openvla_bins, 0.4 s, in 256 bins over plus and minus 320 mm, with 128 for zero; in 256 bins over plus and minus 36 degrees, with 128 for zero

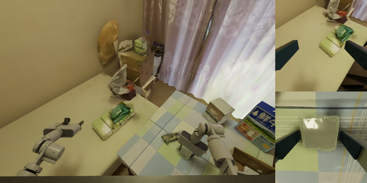R 332 415 897, 0 71 70, 74 47 -48, 80. L -421 206 872, -1 -8 100, 100 3 2, 94. Base. Camera 948, 0 -71 -71

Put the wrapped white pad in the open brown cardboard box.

128 128 128 128 128 128 108 128 128 128 128 128 128 255 128 128 128
